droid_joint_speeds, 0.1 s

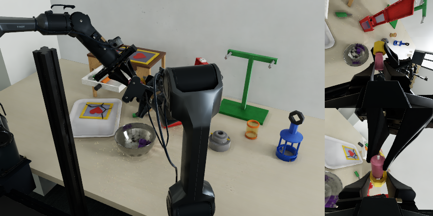R joints 40 89 -34 -16 -44 -46, 320 -6 222, 67 73 -15, 49 -28 83, 38. L joints -32 86 -73 -32 51 -38, 279 13 255, 21 -62 -76, 25 -72 65, 23. Camera -442 -448 706, 75 37 -54, 44 -90 0

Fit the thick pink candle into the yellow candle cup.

[-0.01, 0.01, -0.02, -0.02, 0.01, 0.01, 1.00, 0.00, 0.00, 0.00, 0.00, 0.00, 0.00, 1.00]
